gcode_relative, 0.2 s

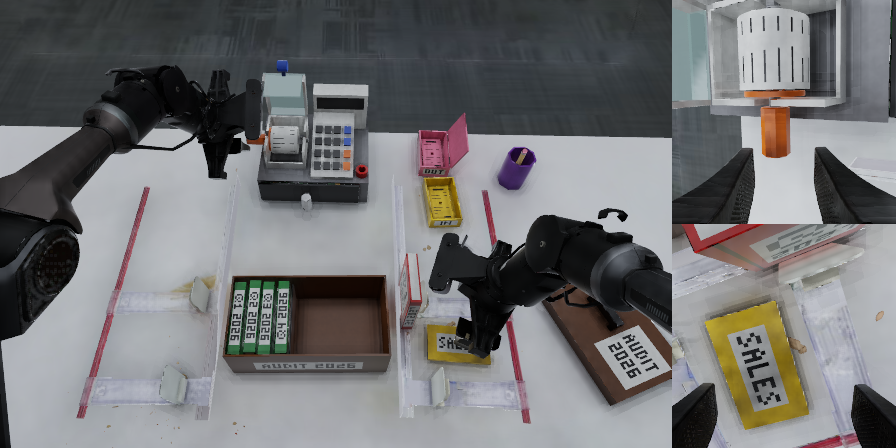R 257 -227 71, 1 13 -99, 93 -36 -4, 72. L 548 112 123, 47 -28 -84, -87 3 -50, 32. Camera 13 -38 692, 54 0 -84, 0 -100 0

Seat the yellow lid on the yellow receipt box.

T1 G91 G1 X-6.5 Y0.2 Z-3.2 A-0.3 B-0.3 C4.8 S72.0
T2 G91 G1 X0.0 Y0.0 Z0.0 A0.0 B0.0 C0.0 S32.2
